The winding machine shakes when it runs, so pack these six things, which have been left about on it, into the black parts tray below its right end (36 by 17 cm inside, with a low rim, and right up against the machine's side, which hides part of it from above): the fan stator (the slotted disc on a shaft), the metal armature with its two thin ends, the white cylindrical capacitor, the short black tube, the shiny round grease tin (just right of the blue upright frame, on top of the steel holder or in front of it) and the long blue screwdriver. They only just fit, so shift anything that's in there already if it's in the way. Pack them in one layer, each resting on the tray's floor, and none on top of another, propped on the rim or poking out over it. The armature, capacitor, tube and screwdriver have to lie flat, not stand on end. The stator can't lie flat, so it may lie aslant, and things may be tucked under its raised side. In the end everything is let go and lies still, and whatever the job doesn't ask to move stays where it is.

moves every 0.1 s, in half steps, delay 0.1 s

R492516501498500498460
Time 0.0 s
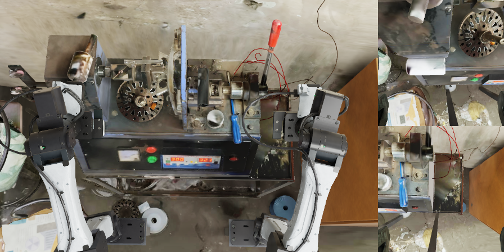C575 R567758324498589545600501502098 L430756326499588547600502498098

R484530503496500498460
R468558504494498498473
R455570509492496499493
R441590512492496499500
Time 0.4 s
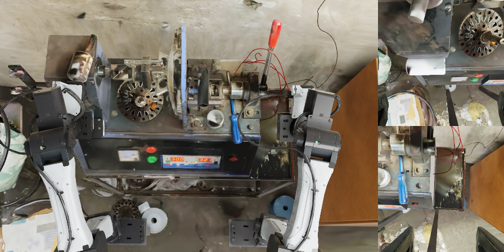C575 R564766324498592540600500504054 L430756326499588547600502498098

R433602519492498499500
R425618521490498499500
R422622527492498499500
R424620531492500499500
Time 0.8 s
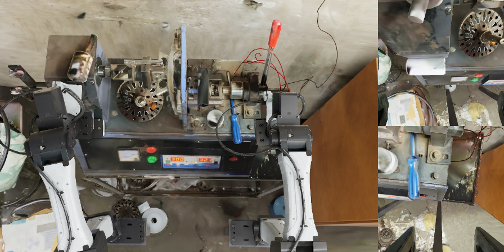C575 R552785324496595530599501511053 L430756326499588547600502498098

R426622531492502499500
R442604530496504498500
R452590529
R472568528504506500500
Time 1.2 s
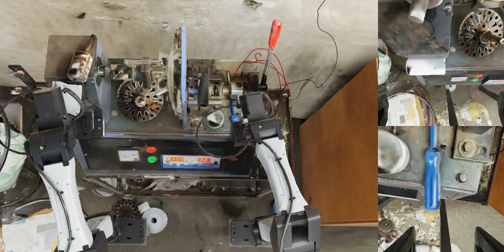C575 R540806326497598521599500514053 L430756326499588547600502498098

R482554527506504500500
R491530521504504500500
R495516512
R496506504
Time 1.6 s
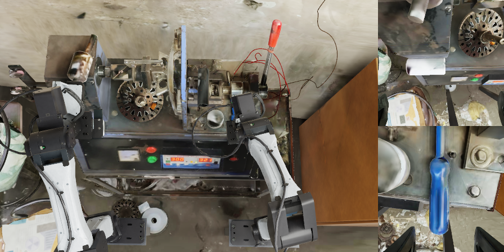C575 R538812329497597523599500512053 L430756326499588547600502498098

R498506500
R498506496
R498506496
R498508494
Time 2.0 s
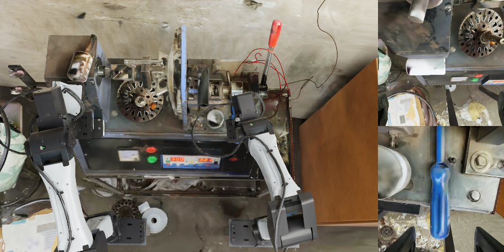C575 R538812330497597525599500512053 L430756326499588547600502498098

R500508494
R500508494
R500508494
R500508494
R500508494
R500508494
R500508494
R498506494
R500506494
R500504494
R502504496
R502502496
R502502496
R502502496
R502502496
R502502496
R500502496
R500502496
R498516500
R494528504500500500500
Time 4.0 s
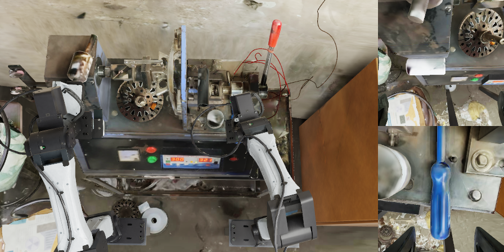C575 R538813330497597524599500512053 L430756326499588547600502498098

R493544509
R491550517
R494546522
R496540526506500502500
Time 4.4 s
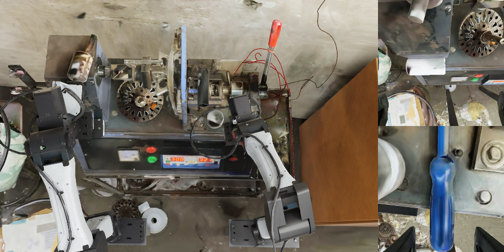C575 R537821329498598521599499512053 L430756326499588547600502498098

R496526526508500503500
R498520524508498503500
R499508518506498502488
R501504514504498502488
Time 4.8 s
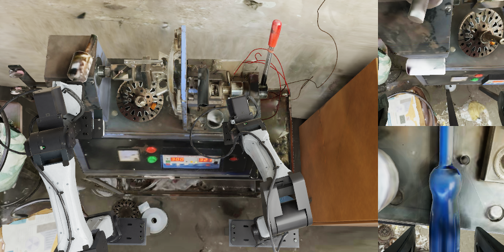C575 R537826331498597522599500512050 L430756326499588547600502498098

R501500510504498502493
R501498510
R501498508
R500498506
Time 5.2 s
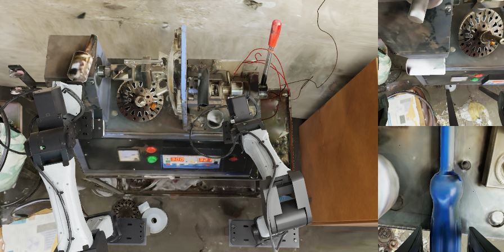C575 R537826332497597523599500512041 L430756326499588547600502498098

R498498506502500502460
R498496506502500500460
R498496506502500500477
R498496506502500500477
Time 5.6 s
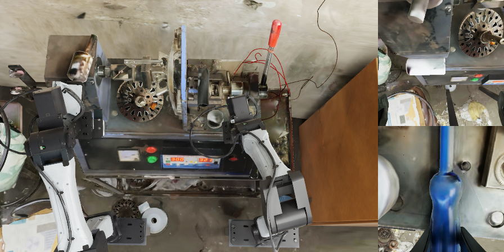C575 R537826332498597523599500512024 L430756326499588547600502498098

R498496506502500502477
R498496506
R500484500506500502490
R500474496512500503490
R503476480512500503490
R502478466510500503490
R503482452506500502490
R506486439504500500490
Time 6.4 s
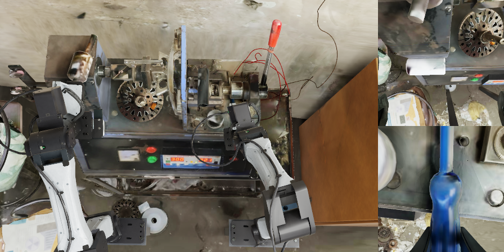C575 R538826326497597524599500512024 L430756326499588547600502498098

R507488427
R510490417
R514490407502502502490
R519490398
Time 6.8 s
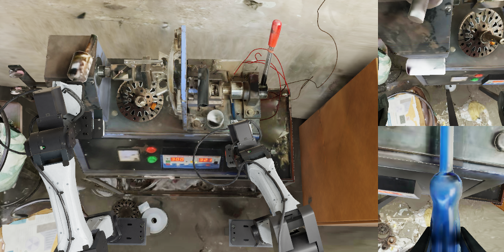C575 R539826313497597525599500513025 L430756326499588547600502498098

R553478418502510506490
R584468436505514508490
R620480474505516510490
R634502493505510510490
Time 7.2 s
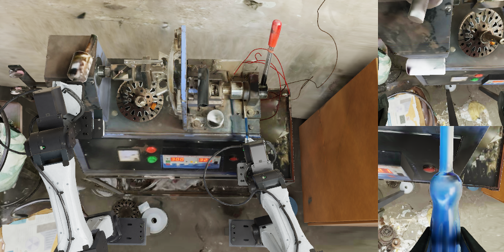C575 R549822302497595530600502503025 L430756326499588547600502498098

R623548512499498512490
R606578529499484516490
R584602554507474516490 L498500504506502500486
R578610579519472513490 L497500510512504499486
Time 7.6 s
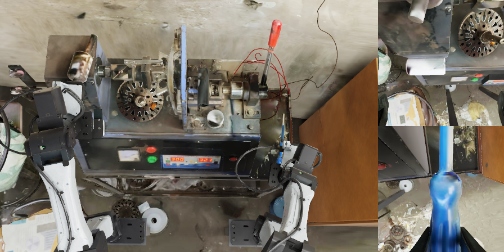C575 R571832298493598519599509488025 L430756326499588547600502498095

R558616590527472508490 L493500519520506497492
R545618595528476506490 L490492525530506496500
R523612599530478504490 L486486535540510497500
R507606596530482504490 L489482545548512497500
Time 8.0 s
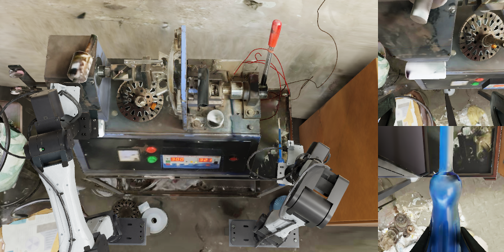C575 R576856302481597514598520496025 L428759327501586552600500498085

R490596589526484504490 L488480553556516496500
R478588582524486506490 L486474561564518496500
R471578574520488507490 L484468561568520497500
R468572562519492507490 L486460563570522499500
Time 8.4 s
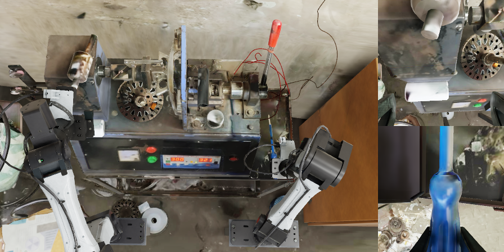C575 R574875310478596516597522505025 L425763332506574567600496495085

R469564552515494509490 L488448557568522499500
R469558544513496509490 L489440549566524500500
R475548538511498509490 L493442549560522502500
R478542532511498509490 L499448548554522502500
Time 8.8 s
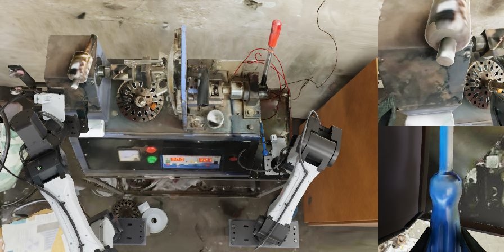C575 R570887315475595517597523509025 L421763338512554583599494489085

R484532525509500509490 L507458548542518503500
R485526519509500507490 L507466548532514504500
R487514515507500508490 L506472536522508502500
R487504511507498508490 L505478522514506501500
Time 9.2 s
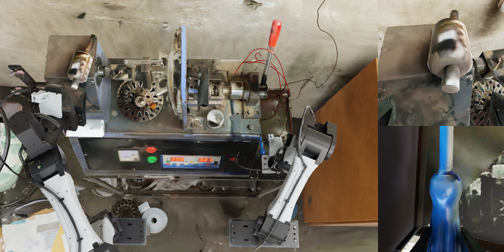C575 R569893317475595519597523510025 L420761344517540590598497483085

R489500509505498508490 L507480512510506501500
R489498509505498508490 L507482508508504501500
R488498507505498508490 L506484506508504501500
R486498507505498508490 L506484506508504501500
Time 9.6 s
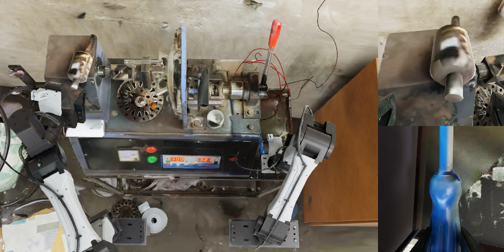C575 R569894318475595520597523510025 L420760345517538591598498482085

R486498507505498508490 L506486506506504500500
R486498505503500510490 L508486505506504500500
R486498503503500510490 L508486505506504500500
R486498503503498510490 L506488504506504500500
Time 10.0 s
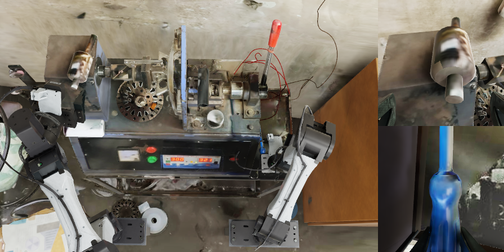C575 R569894318475595520597523510025 L420760346517538591598498482085

R486498503503498510490 L506488504506504500500
R488498503503498508490 L506488504506504500500
R488498503503498508490 L506488504506504500500
R488498503503498508490 L506488504506504500500
R488498503503498508490 L506488504504504500500
R488498503503498508490 L504492504
R488500501503498508490 L504494502
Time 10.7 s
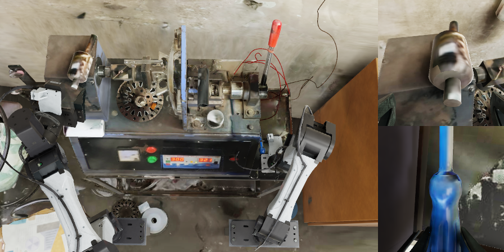C575 R568893318475594521597524510025 L420759346518536591598498481085

R492500501500500506490 L502496502
R494500500 L502496502
L502496502
L502496502
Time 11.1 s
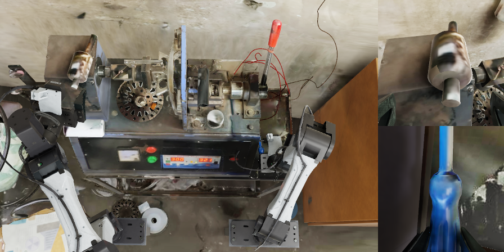C575 R568893319473594521596526510025 L421759346519536591598498481085

L502496502
L500496502
L500496502
L500496502
L500496502
L500494502
R500506498500502504490 L505498514
R500512498500504506490 L510502527502498502500
R496524494501506510490 L515510545
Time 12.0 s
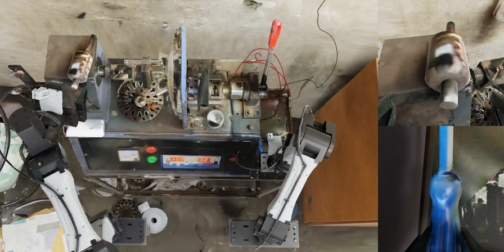C575 R567894319471593522596527510025 L422759347520536591598498479085

R493532492499506510490 L510514553504494504500
R493542492499506510490 L502518554502492504500
R498546498501506508490 L493520551502492504500
R498546502502504504490 L489512539504490504500
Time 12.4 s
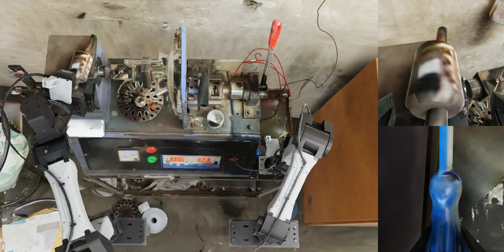C575 R565900317466592520594532509025 L426762355522536591597498477085

R498542504 L488502533504492504500
R500534506 L489494519504492504487
R502530504504500500490 L489494511504492502487
R502524504 L490498505502494502460
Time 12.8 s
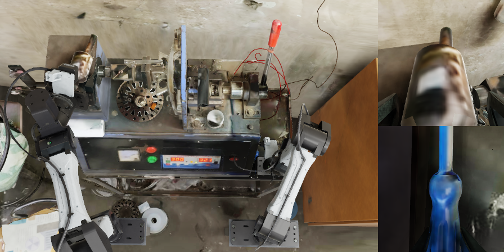C575 R564907318466592521594533508025 L426764359521535591597499478076

R502518504 L494506498498496500460
R502512502502500498490 L494510498498498500460
R504508498 L496510498498498500460
R504502498500500498514 L496510498498498500460
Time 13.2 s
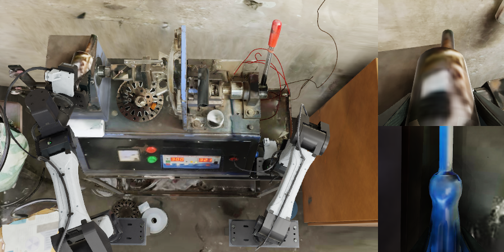C575 R564910318466592521594533508025 L426763359521534592598499478052

R504500500500500498514 L496510498498498500460
R504500500500500498513 L497430490519500509490
R504500502 L499352484539504517490
R512482505 L504340464541508517490
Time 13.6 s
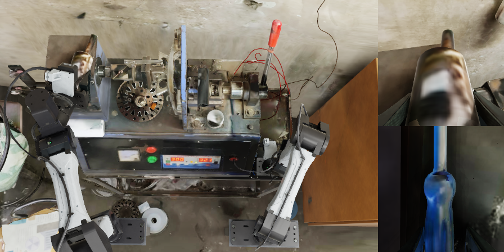C575 R564910318466592521594533508037 L426763359521535591598499478052

R523464508504500496500 L512330447543514517490
R526448506 L522352418543524513490
R531438510 L535386397539534509490
R540426505506492498512 L560414374535548508490
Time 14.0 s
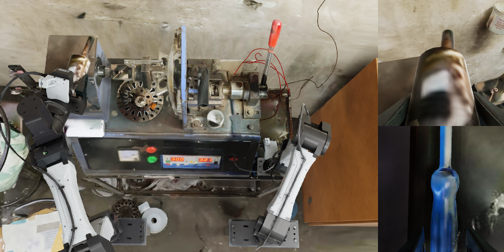C575 R565906318466592521594533508038 L426753352524529593597500475052

R544416495506486502512 L583440358532558506490
R543390483510472505540 L614466356528568504490
R540372471513460509535 L635482359528576504490
R518354463515448513518 L654504371524582504490
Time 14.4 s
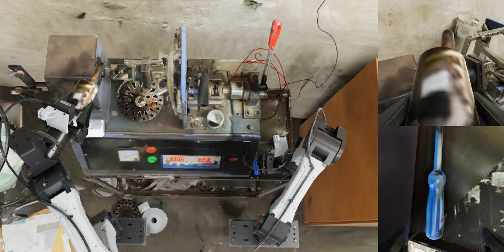C575 R572892318464590524593533514074 L435749332544520588590500456052

R495344456515438517500 L660522381522582502490
R457338451513432519500 L652544409519574507490
R430334449513428519500 L644558430519568509490
R412334450511430519500 L629566455519560509490
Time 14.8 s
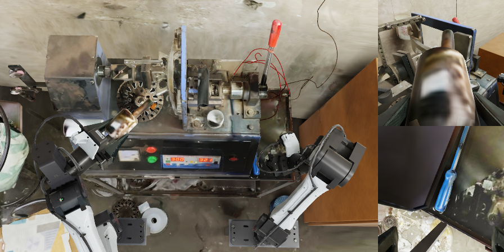C575 R575868317456587523585533541083 L459758317573517566567500426052

R405336454511430519500 L619568476521554511490
R399340459509434519500 L610562497525546510490
R395340461507436520500 L605552513529540510490
R394342469507438520500 L592538524533532508490
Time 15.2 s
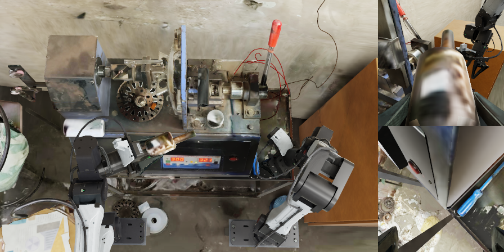C575 R563844315445583514564530571083 L480777310590522537538498408052

R394342475507438520500 L584528530536528506490
R392344477507440520500 L570506531540522501490
R392346479505442518500 L562496530542520499490
R392348481505444516500 L550474531544516495490
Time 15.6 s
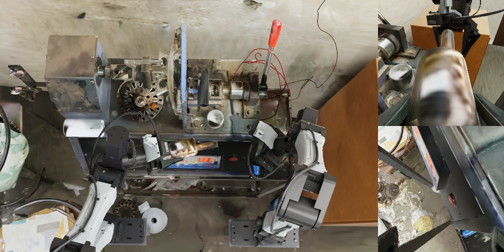C575 R546820317438579502535525591083 L494792311593529521522498403052

R397350485507444514500 L542456531543514491490
R405360482507450512500 L528444528539510489490
R413372482505454512500 L518438525537508489490
R422398477503460510500 L512434523535506490490
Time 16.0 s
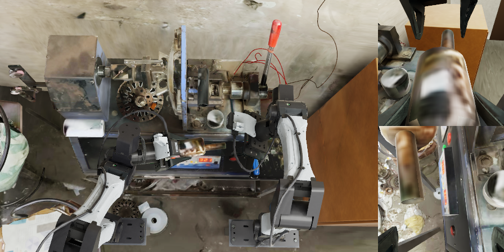C575 R529799320436576490504516599083 L499796312594529517517502402052

R430420477501466508500 L511436521531506490490
R444460474494476504500 L511438519529506490490
R456484475494484502500 L511438519529504490490
R479494481494494500500 L511440519529504490490
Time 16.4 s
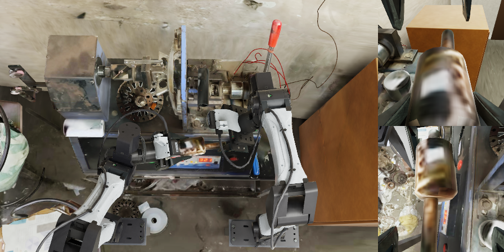C575 R517788319436575482486511598083 L499795313594529518517504402052

R491494489 L509440517529506490490
R499494492 L509440517527506490490
R502494494 L509442517527506490490
R502496494 L509442517527506490490
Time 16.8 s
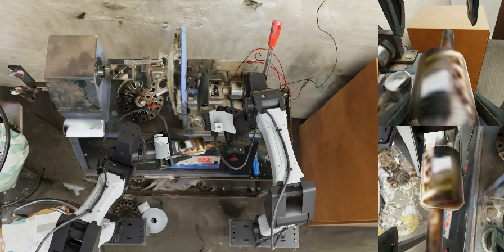C575 R515788318436575480484512598083 L499795313594528518517505402052

R502494494 L509442517527506490490
R502494494 L509440517527506490490
R502496494 L509440517527506490490
R502496494 L509446513523504490490
R502494494 L507454508520504493490
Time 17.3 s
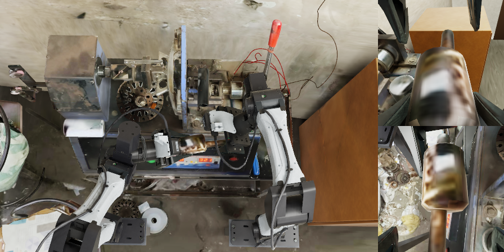C575 R515788318436575480484512598083 L500793314594527519517508402052

R502494494 L506458506518504493490
R502494494 L506460506518504493490
R502494494 L506460506518504493490
R502496494 L506460506518504493490
R502496494 L506460506518504493490
R502496494 L506460506518504493490
R502496494 L506462506518504493490
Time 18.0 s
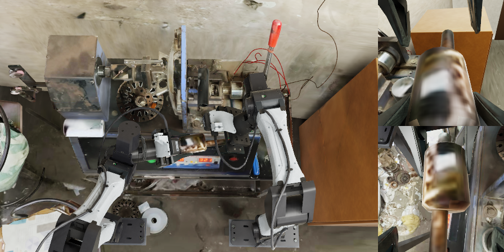C575 R515788318436574480484512598083 L500792315595526519517510402052

R502496494 L504466504514504495490
R502496494 L502476500510504495490
R502496496 L502484498506504498490
R502496498 L502490496
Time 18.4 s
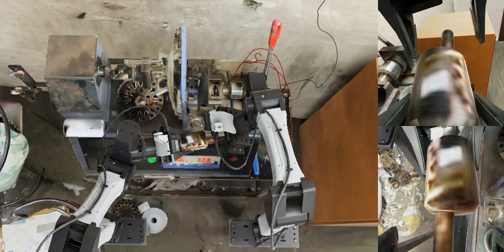C575 R515787318436574479484513598083 L500789316595524520517514402052

L502490496
L502490496
L502490496
L502490496
R491492509504500496500 L502484494504504496490
R481486517507500489500 L501480492506506496490
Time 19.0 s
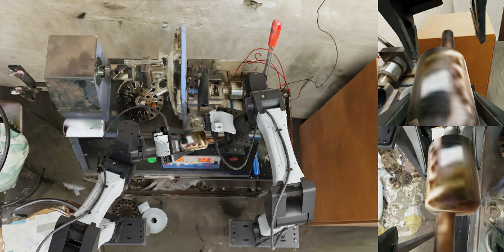C575 R515787318436574479484514598083 L500788315595523520516515403052

R469490510509502489500 L502484494504506496490
R460502501509502487500 L502488496
R468522496507502489500 L500494500
R474530500507504491500
